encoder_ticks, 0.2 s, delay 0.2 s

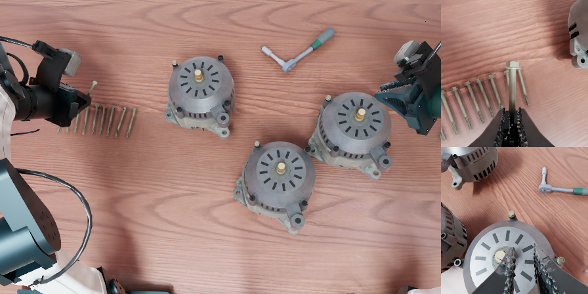R joints -13 92 73 -51 -51 -57, 364 -209 210, 41 70 -59, 82 -56 -10, 16. L joints 26 103 76 -50 35 44, 377 338 139, 44 -40 -81, -41 -88 22, 3. Camera -3 1 921, 35 8 -93, 5 -100 -7
1897,3092,2883,1469,1471,1404,16,2339,3219,2916,1481,2442,2545,3

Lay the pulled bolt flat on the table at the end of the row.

1895,3179,2997,1366,1480,1252,16,2386,3287,2969,1495,2351,2515,0
